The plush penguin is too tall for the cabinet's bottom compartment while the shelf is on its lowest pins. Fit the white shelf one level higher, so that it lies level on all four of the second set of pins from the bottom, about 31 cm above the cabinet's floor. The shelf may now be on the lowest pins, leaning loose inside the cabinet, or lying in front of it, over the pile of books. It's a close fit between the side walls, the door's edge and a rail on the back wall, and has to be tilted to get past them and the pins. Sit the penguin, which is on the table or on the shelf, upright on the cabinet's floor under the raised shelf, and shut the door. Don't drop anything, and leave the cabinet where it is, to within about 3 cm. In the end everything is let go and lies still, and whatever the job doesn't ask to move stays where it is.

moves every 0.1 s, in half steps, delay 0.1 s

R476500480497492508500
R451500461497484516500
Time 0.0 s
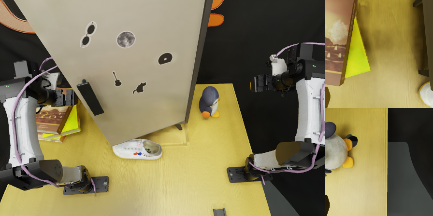C557 R606654375497587549600502503095 L396655362499588548600499505094

R440502450494480520500
R424500435492474523500
R416498428492472525500
R422500431492472525500
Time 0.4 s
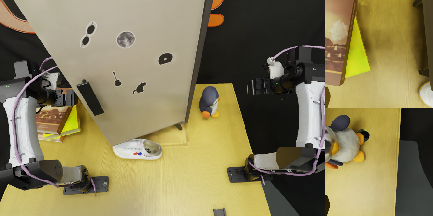C557 R600653370488587548599508511095 L396655362499588548600499505094

R420502426490472527500
R418502426489472529500
R420502430490472527500
R418502428487472529500
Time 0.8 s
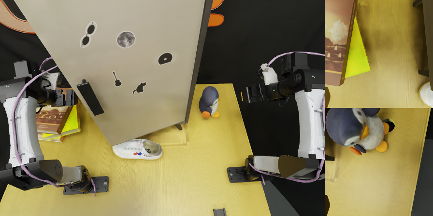C557 R589654362473586543596518523095 L396655362499588548600499505094

R418500426487474529500
R424500429487476529500
R424498427487476529500
R426496429487478529500
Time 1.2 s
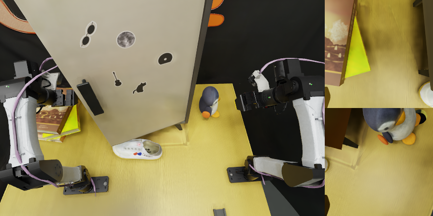C557 R579654355460584537590528534095 L396655362499588548600499505094

R428498431487478529500
R448496449488486523500
R458494458490490521500
R461494466492490517500
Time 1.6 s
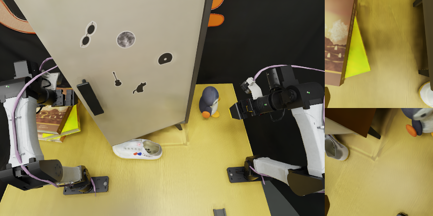C557 R570654345448580528582538543095 L396655362499588548600499505094

R461496464492490517500
R467494469495490516500
R472492473495494516500
R474492478495494514500
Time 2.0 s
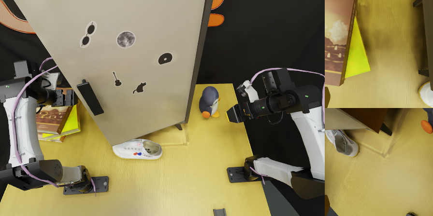C557 R565654342443578524578543546095 L396655362499588548600499505094

R474492478495494514500
R476492478495492514500
R476494478495492512500
R480494480497494512500
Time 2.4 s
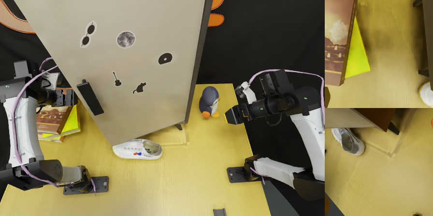C557 R563654340440577521575546547095 L396655362499588548600499505094

R484494482497496510500
R491494487497498508500
R491492489497498508500
R493494489497496506500
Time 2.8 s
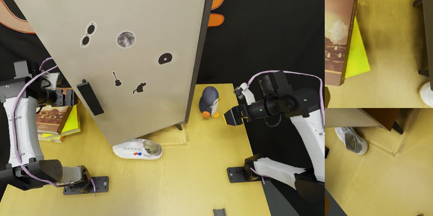C557 R561654339438576520574548548095 L396655362499588548600499505094

R493494489497496506500
R493494489497496506500
R495496491
R497498494
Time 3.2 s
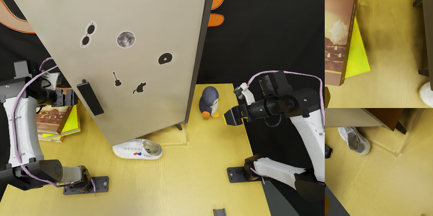C557 R561654338437575519573549548095 L396655362499588548600499505094

R500500496
hold
hold
hold
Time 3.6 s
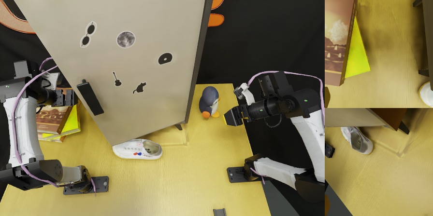C557 R560653338435574518571551548095 L396655362499588548600499505094

R503520514512510497500
R503538528525518494500
R504550545535526491500
R506544565545534492500
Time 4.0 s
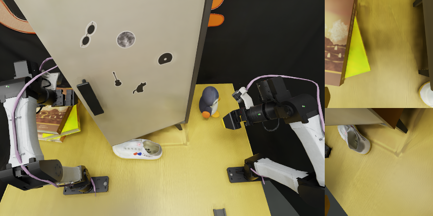C557 R560658336436574522573548549095 L396655362499588548600499505094

R507540583551540493500
R506536591553542493500
R508530593555544495500
R507522595556546497500
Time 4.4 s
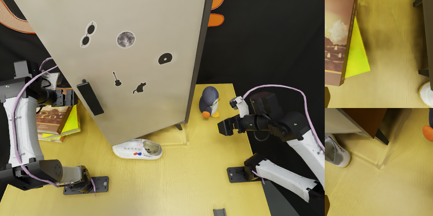C557 R560670341443572541580535549095 L396655362499588548600499505094

R510518593558546497500
R510516593558548497500
R512512591560548499500
R514506590562548502500
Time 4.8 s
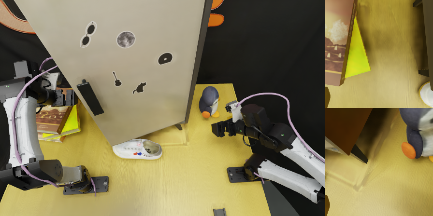C557 R560679348452565559586523545095 L396655362499588548600499505094

R514502588562548504500
R514496584564548506500
R512476567551538509500
R513474561547536508500
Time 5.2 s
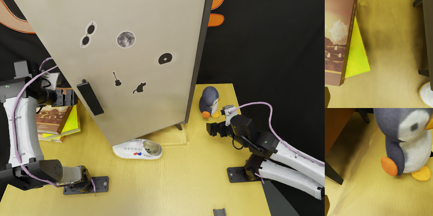C557 R561691357467551580594508534095 L396655362499588548600499505094

R511468557547532508500
R509484551544530506500
R511480537536524505500
R509468533533522507500
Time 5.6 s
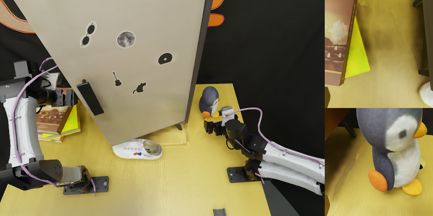C557 R561695363476539589597502525095 L396655362499588548600499505094

R507464531531522509500
R509470529529520509500
R512478525528520507500
R512482523526520506500
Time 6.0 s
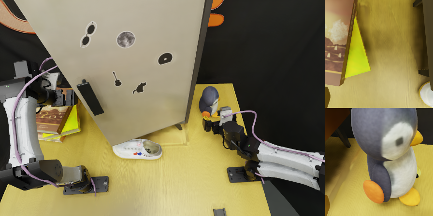C557 R561695366481531593598500520095 L396655362499588548600499505094

R512478523526520506500
R510474523525518508500
R511470517521516508500
R511468513519514510500
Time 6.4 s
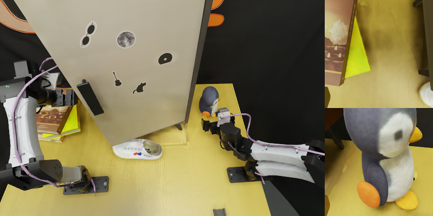C557 R561698368485526595599497516095 L396655362499588548600499505094

R511466509515512509500
R511474507511510507500
R512482505508510503500
R512484505508510503500
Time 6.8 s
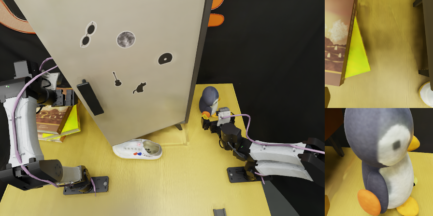C557 R561696369486522597599498515095 L396655362499588548600499505094

R512486503506508503500
R508492503504506502500
R504498500
hold
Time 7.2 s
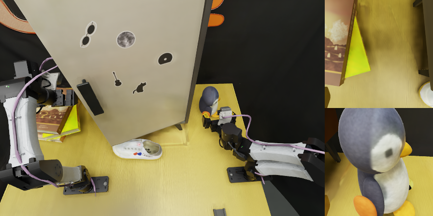C557 R562694370489519598599499511095 L396655362499588548600499505094

hold
hold
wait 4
R494508526
R489514551
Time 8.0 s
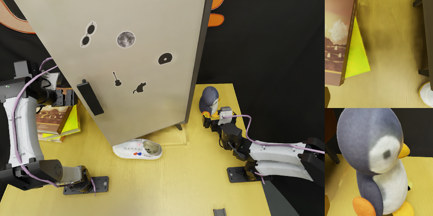C557 R562694370490518598599499510095 L396655362499588548600499505094

R486512571
R475494574505494507500
R467460557515492515500
R465452553516490518500
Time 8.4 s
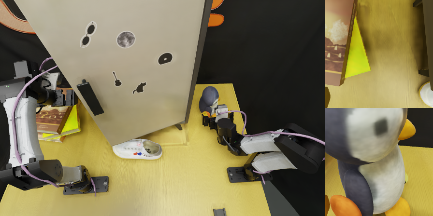C557 R564703378494526596600493507095 L396655362499588548600499505094

R471460550515492513500
R477472550511494509500
R480474538509494507500
R481474532509494507500
